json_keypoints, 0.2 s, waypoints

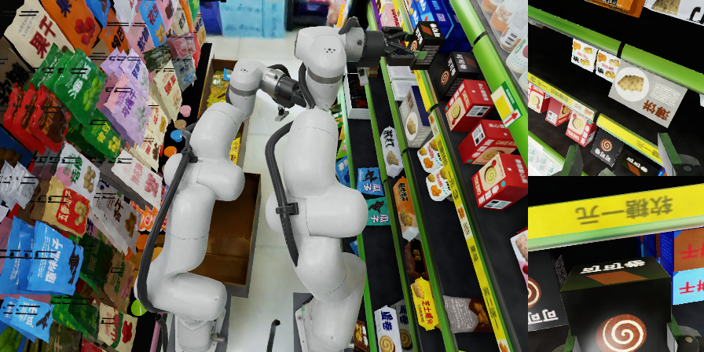R 602 -420 67, 2 -100 0, 100 2 0, 72. L 598 -192 -164, -49 -87 -1, 78 -44 -46, 72. Camera -170 -12 615, 52 1 -85, 4 -100 1
{"right": {"points": [599.3, -300.4, 67.5, 556.0, -421.4, 67.4, 647.9, -419.4, 67.3]}, "left": {"points": [656.8, -87.4, -162.8, 633.2, -211.8, -185.1, 561.9, -171.8, -143.2]}}

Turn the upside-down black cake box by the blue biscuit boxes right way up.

{"right": {"points": [599.3, -311.4, 64.2, 575.2, -431.7, 65.5, 626.6, -431.0, 64.9]}, "left": {"points": [656.8, -87.6, -162.8, 633.1, -211.9, -184.9, 561.8, -171.8, -143.1]}}
